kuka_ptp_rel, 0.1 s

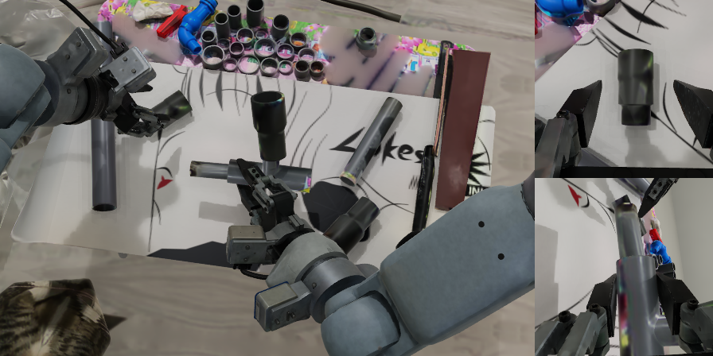R joints -145 -72 66 117 72 -25 68, 515 -2 78, 86 29 -42, 48 -18 86, 33. L joints 150 57 -91 -64 -70 21 38, 650 88 57, 22 -51 -83, -92 -39 -1, 58. Camera 171 41 1043, 32 -7 -94, -22 -97 0

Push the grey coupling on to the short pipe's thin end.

R: GRIP(0.0)
L: PTP_REL {A1 0.96, A2 1.05, A3 -0.07, A4 1.17, A5 -0.13, A6 -0.41, A7 -0.37}
